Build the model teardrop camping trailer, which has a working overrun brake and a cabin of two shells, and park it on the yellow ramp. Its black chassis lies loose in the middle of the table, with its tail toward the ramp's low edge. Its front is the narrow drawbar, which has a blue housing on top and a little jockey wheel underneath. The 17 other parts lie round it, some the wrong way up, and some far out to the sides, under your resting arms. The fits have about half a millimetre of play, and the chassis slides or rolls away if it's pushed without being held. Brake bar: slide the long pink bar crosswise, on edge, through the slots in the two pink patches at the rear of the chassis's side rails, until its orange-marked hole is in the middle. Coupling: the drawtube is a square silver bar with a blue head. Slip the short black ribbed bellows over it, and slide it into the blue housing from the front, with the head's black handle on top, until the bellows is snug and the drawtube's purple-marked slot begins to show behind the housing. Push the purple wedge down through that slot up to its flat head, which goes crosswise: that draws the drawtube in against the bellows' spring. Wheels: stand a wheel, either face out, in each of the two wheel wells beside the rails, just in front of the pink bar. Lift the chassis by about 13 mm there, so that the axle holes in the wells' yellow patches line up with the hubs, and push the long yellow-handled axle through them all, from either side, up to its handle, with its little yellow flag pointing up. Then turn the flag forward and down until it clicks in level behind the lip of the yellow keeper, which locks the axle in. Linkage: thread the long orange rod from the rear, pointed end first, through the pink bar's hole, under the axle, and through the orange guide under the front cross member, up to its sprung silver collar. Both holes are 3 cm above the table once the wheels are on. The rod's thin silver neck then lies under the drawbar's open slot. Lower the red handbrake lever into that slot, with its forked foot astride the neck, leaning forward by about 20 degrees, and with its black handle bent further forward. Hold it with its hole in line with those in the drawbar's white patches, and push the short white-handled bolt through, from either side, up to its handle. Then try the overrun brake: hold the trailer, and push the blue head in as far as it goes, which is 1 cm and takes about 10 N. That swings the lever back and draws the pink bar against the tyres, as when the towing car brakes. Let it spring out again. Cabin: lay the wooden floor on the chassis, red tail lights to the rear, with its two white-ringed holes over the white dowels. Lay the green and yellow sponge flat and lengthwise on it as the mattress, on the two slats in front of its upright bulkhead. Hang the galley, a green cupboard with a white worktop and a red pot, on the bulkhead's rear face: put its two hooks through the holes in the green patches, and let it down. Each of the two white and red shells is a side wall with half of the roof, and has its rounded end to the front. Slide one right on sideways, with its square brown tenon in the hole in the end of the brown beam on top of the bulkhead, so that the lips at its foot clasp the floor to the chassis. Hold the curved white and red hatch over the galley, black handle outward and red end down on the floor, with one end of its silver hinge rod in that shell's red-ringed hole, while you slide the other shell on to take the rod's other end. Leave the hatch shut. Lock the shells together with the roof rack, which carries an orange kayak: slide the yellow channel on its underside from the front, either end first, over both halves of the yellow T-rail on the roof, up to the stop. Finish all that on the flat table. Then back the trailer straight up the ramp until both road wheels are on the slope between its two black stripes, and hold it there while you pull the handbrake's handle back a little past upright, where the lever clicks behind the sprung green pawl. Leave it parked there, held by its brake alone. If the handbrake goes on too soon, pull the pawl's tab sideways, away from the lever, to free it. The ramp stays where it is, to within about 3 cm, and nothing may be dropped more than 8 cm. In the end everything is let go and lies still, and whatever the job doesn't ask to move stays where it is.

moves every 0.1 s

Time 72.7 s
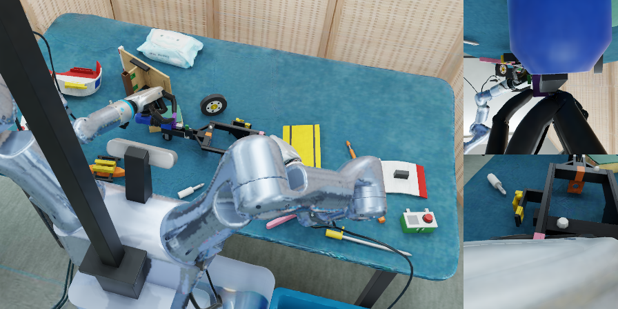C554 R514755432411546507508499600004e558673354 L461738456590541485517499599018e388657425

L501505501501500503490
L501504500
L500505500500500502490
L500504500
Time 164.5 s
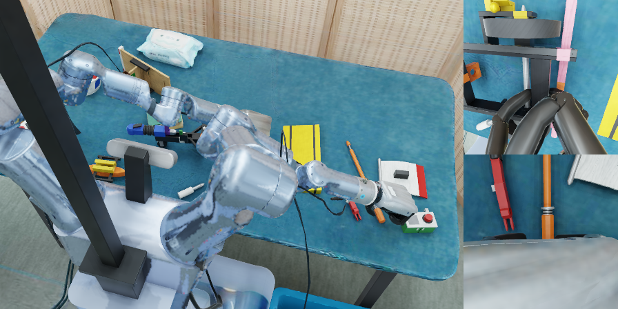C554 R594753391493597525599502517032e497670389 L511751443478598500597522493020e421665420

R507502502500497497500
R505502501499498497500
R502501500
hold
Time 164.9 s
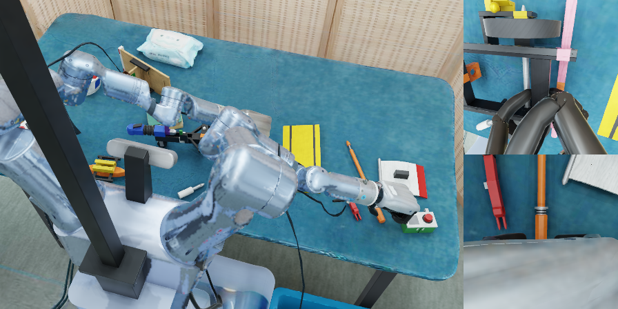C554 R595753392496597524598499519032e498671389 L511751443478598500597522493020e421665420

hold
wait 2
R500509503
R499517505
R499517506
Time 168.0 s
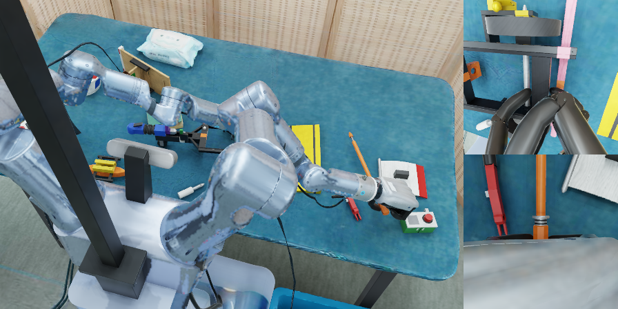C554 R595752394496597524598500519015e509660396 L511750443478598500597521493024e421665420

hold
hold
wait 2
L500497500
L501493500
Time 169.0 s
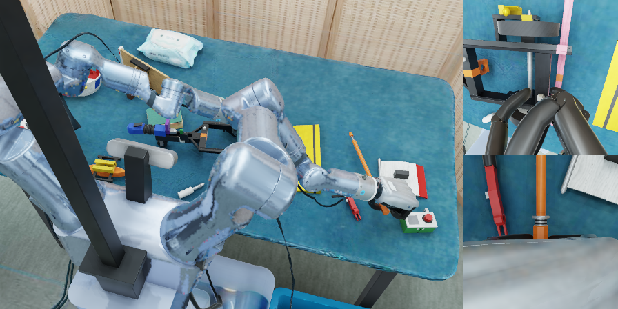C554 R595752394496597524598499519015e511658396 L512743444478598500597522493025e419661423

L492479502498492497500
L479478505497485494500
L471482509497481494517
Re509494501 L471486508497481494517
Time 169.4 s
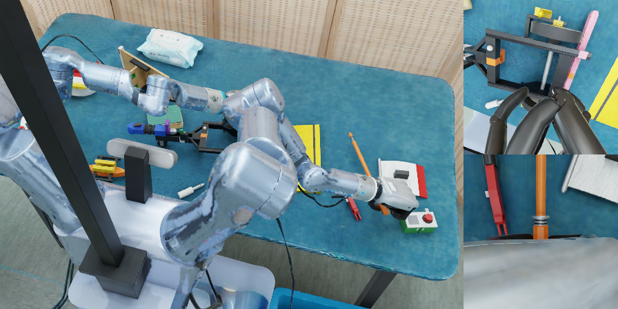C554 R595752394496597524598500519015e512658396 L504735445486599492598515513035e409665423

Re510494501 L472489506497482494510
L470491507497482494500
R497498510501491501490 L469492507497482494500
R495496520501483501490 L469493506497482494500
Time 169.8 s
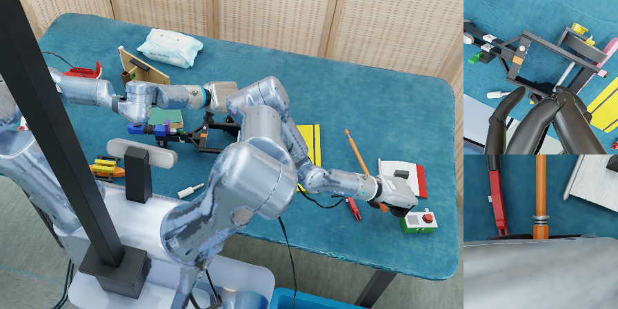C554 R594752396494596526597500522015e514657397 L493732448496599487594508534038e400673419

R495495523499479500490 L469495506497482493500
R495495524500479500490 L468496505497482493500
R495497524500479500490 L466498505497481494500e481511487
R495498524500480500490 L467498504497482494500e482508488
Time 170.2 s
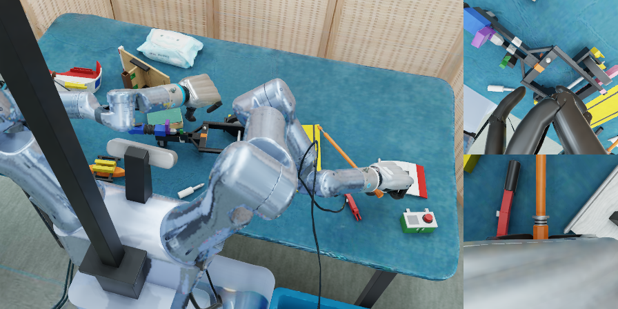C554 R592751406485597522585501553015e517658396 L479730450512598483580501560038e391681411

R494499525501480500490 L465499504497483495500
R494499527501479500490 L464501504497482494500
R494500526501479500490 L465502502497482493500
R495500526501480500490 L465503501496482494500e484506486
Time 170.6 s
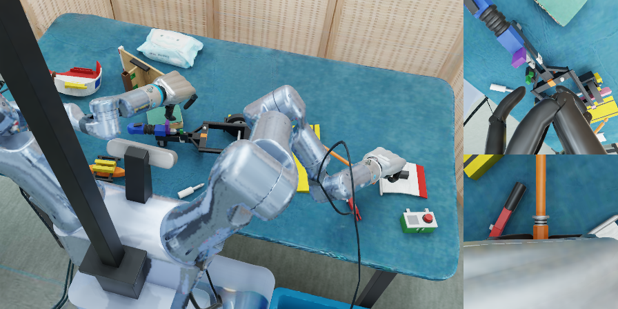C554 R589751416479596517566501575015e522661394 L464730452525595483562497578038e383685404

R495501526502480501490 L464504501496482494500e484503488
R495502526502480501490 L463505502497482495500
R495503525501480500490 L462507501497482494500
R495503526502480500490 L464508499497482494500
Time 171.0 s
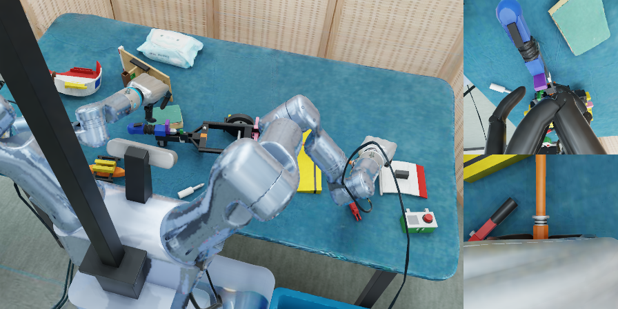C554 R586753427474596511543501590015e529664390 L449732453537592487540497592038e377687397

R498500516502487500490 L478506499498489497500e490498495
R499501513501489500490 L481506498498491497500e491496499
R498502516501488500490 L479506498499490496500
R498501517502488500490 L475508498498489497500
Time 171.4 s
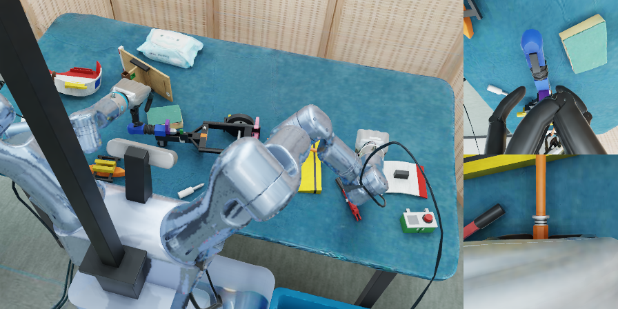C554 R584755433472596506526501597015e534667387 L440735452544589491525497597038e373687394

R501499509502493500490 L487505498498494498500e494497499
R501499507501494500490 L491505499499495498500e495496503
R501500508501494500490 L490506499499496499500
R501500509502494500490 L489507499499495499500
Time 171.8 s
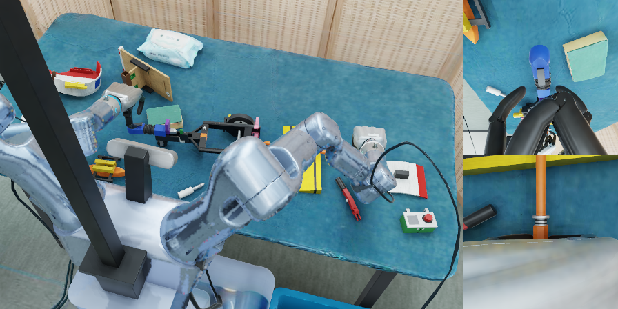C554 R584756436471596504517501599015e538668383 L436737452547588493517498598038e371686393

R502499506502495500490 L491505499499496499500
R502498505501496500490 L493505499499497499500
R502498505501496499490 L494504499500497498500
R502498506501496499490 L494504499500497499500e497496504
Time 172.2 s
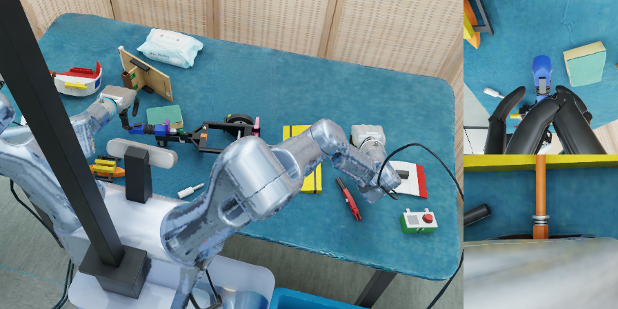C554 R583757438471596502511501599015e540670381 L433738452549587495512499599038e370687391

R502498505501496499490 L494504499499497499500e497495507
R503497504502497500490 L494504500
R503497502 L496503499
R504496501 L499501499
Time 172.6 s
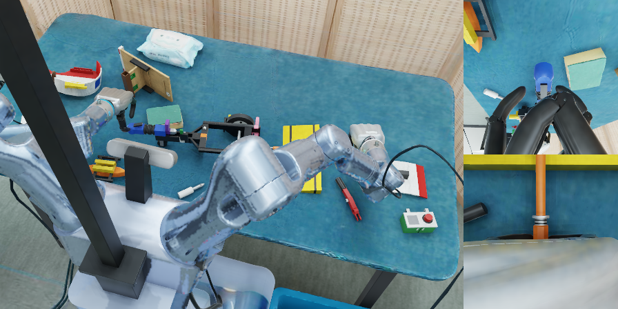C554 R583757439470595502508501600015e542671379 L431739451550587495510499599038e369685392

R503496501
R503496502
R503495502
R502497501
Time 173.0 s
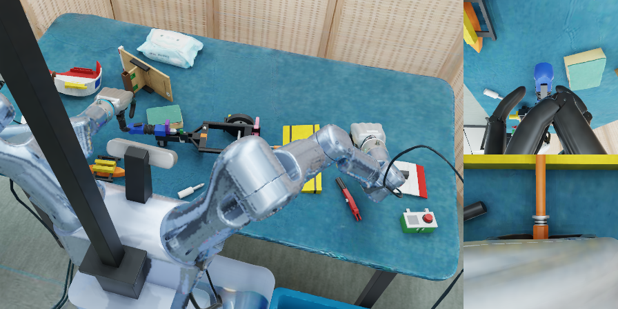C554 R583757439470596503508500600015e543670378 L431739451549587495510499599038e369685392

R501498500
hold
hold
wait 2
L505508501
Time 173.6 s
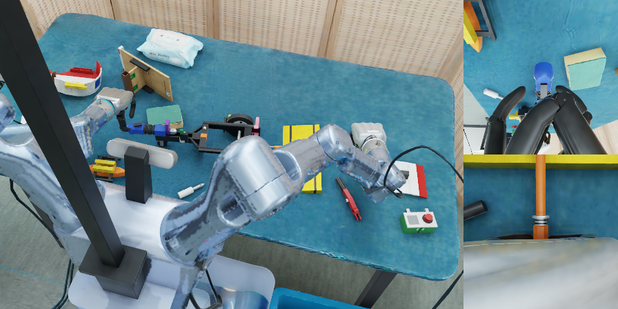C554 R584756439471596503508499600015e543670378 L432740452550587496510499599038e369686392

L509514501
L507512500
L505508500499500500500
L504508500e505498509
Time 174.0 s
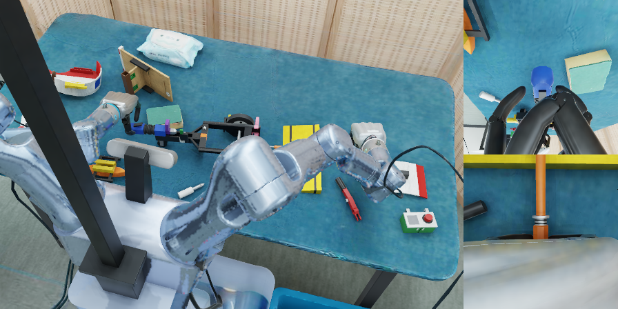C554 R584756439471596503508499600015e543670378 L434744452550586495510500600038e372687392

L505509500e506498510
L503509500
L501506500
L502503499500500500488
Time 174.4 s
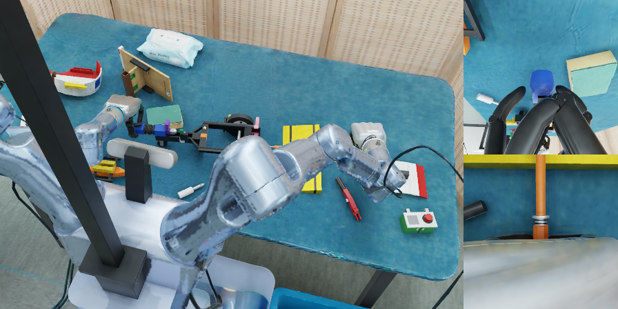C554 R584756439471596503508499600015e543670379 L436746452550586495510500600038e373687395

L501503500500500500488
L501503500500500501495e503496509
L501503500e503495511
R498502500 L499502500501501501469
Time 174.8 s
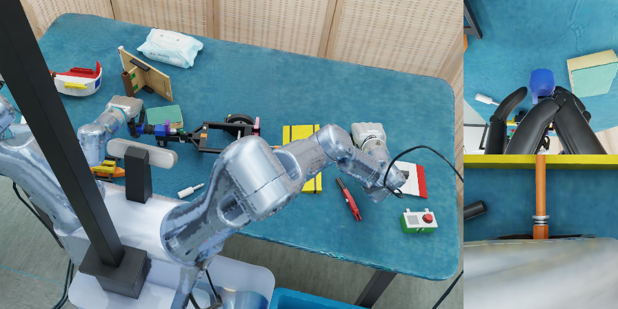C554 R584756439471596503508499600015e543670379 L437747452550586495510500600028e374686397

R496504500 L498502500500500500469
R494505499500501501490 L498501500500500500481
R496504499 L498501501500500501481
R498502500 L498501501500500501481e501496507
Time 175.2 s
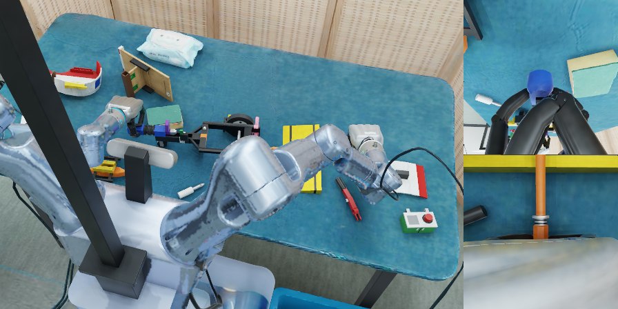C554 R582758439470595503508500600015e542671379 L437747452550586495510500599023e374686397

Le501496506
hold
hold
hold
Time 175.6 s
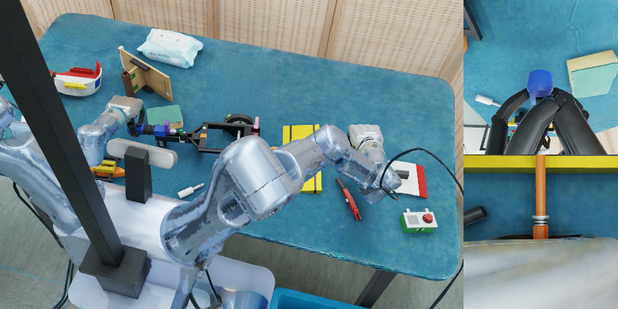C554 R582758439470595503509499600015e541671379 L436747452550587495510500599023e374685398

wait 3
R497500500
R494500501
R492500501
R493500501
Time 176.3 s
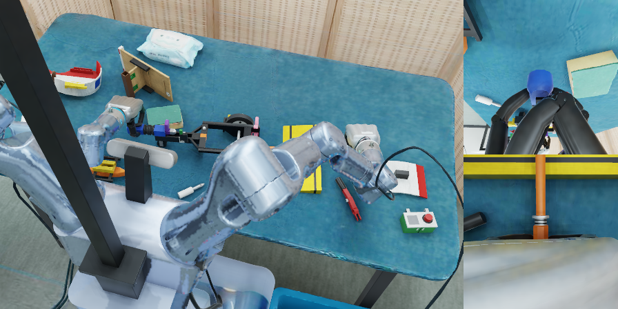C554 R580758439470595503509499600015e540671380 L436747452550587495510500599023e374685398

R493500501
R492500502
R492500501
R493500501
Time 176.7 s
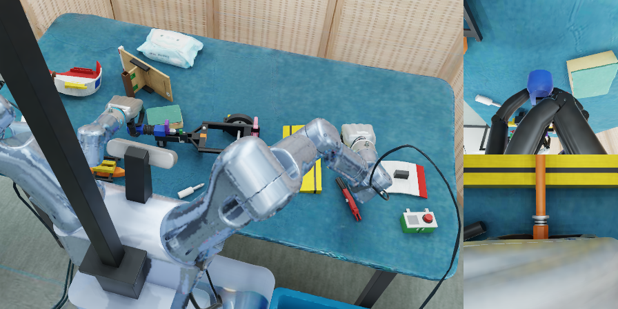C554 R577758440470595503509500600015e537670382 L436747452550587495510500599023e374685398

R493499501
R492499501
R492499501
R492499502
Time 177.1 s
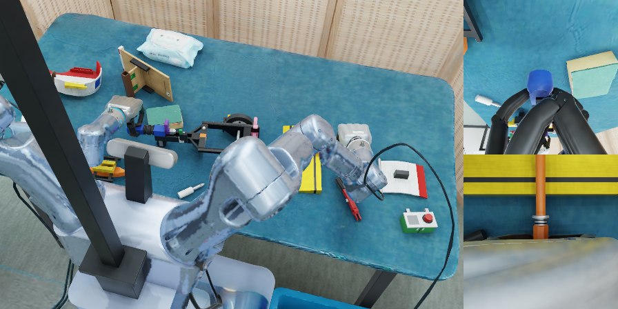C554 R575758440470595503509500600015e535670384 L436747452550587495510500599023e374685398

R492499501
R492500501
R492500501
R493499501
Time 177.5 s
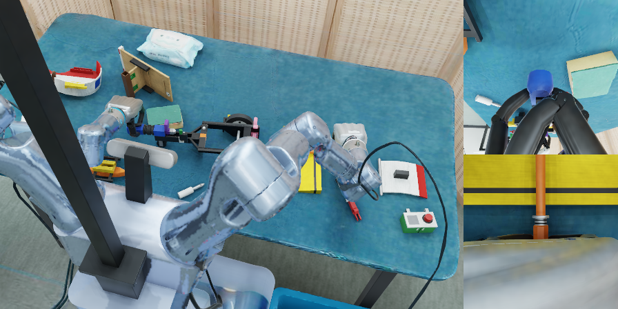C554 R572758440470595503509500600015e533669385 L436747452550587495510500599023e374685398

R493499501e498494505
R492500501e499494505
R492499501
R493499501
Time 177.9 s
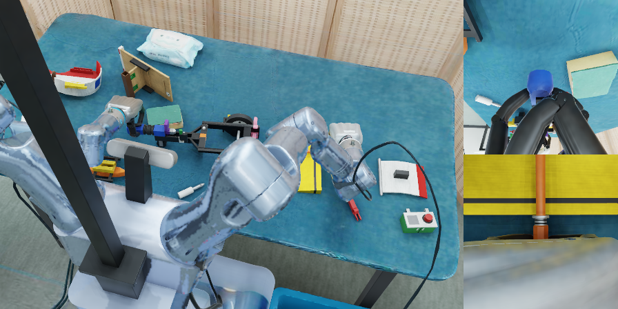C554 R569758440470595503509500600015e532668387 L436747452550587495510500599023e374685398

R493500501
R491500502
R489500502
R487500502
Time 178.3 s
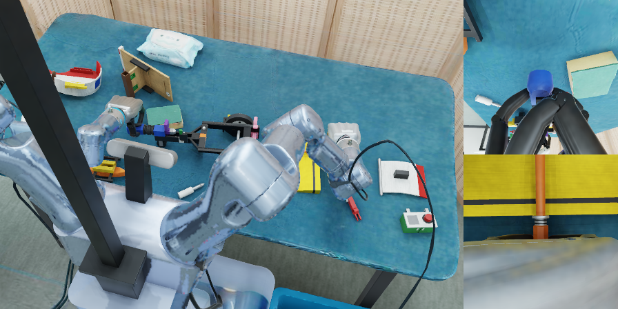C554 R568758440471596503510500599015e530667388 L436747452550587495510500599023e374685398

R500500500500500500490
R500500500
hold
hold
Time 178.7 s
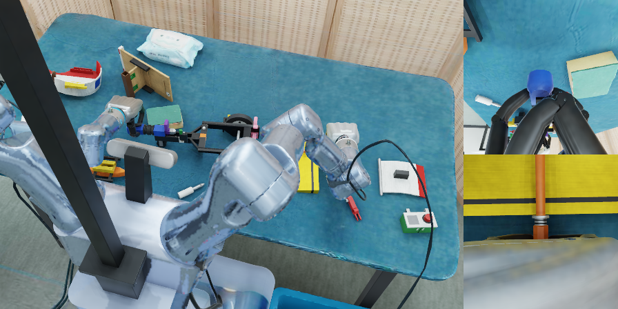C554 R567758441471596503510500600015e530667388 L436747452550587495510500599023e374685398

hold
hold
R501500501501498503490
R502500502501497506490
R499500501501497504490
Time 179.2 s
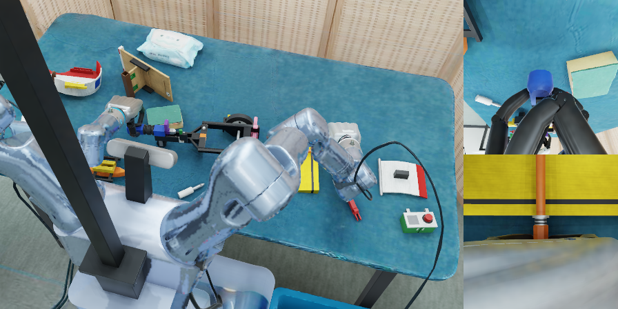C554 R567758441466594503508499600015e532668387 L436747452550587495510500599023e374685398

R496500501
R493500501
R491500501
R489500501
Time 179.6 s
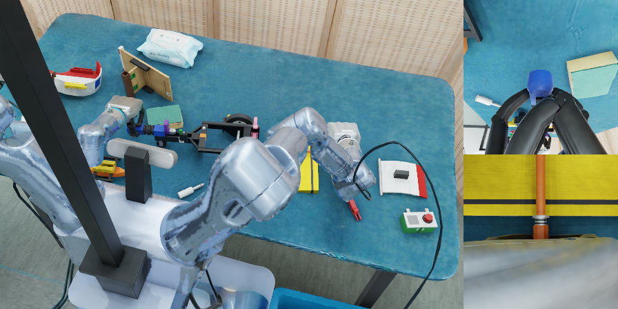C554 R566758441467594504508499600015e532668387 L436747452550587495510500599023e374685398

R487501501
R491501501
R495500501
R495500500
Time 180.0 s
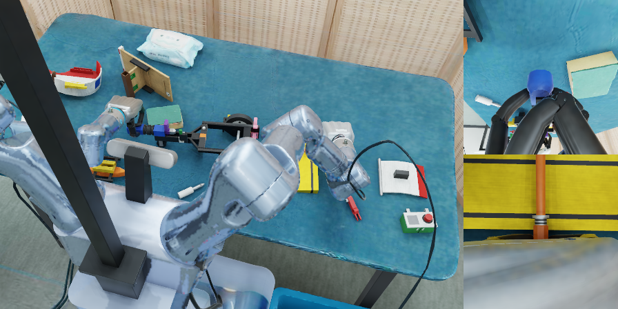C554 R563758442466594503507499600015e530668388 L436747452550587495510500599023e374685398

R494500500e501495503
R493500501e500494503
R493500500
R493500500
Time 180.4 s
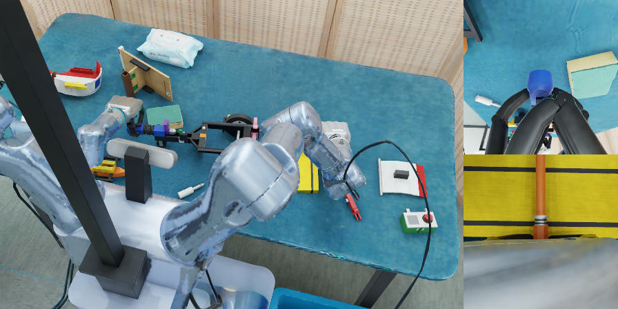C554 R560758442466594503507499600015e529666389 L436747452550587495510500599023e374685398

R492500501
R492500501
R496500500
R496500500
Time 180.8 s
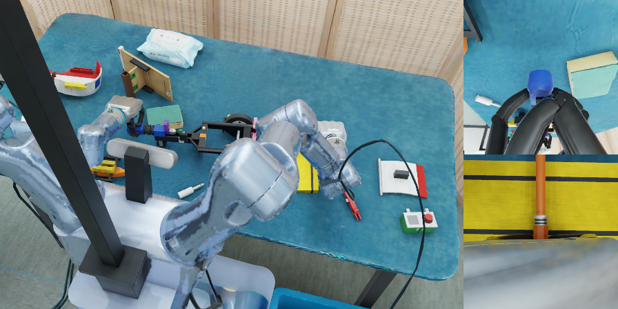C554 R558758442466594503507499600015e527666390 L436747452550587495510500599023e374685398

R494500500
R492500501
R492500501e500495503
R493500501e501494503
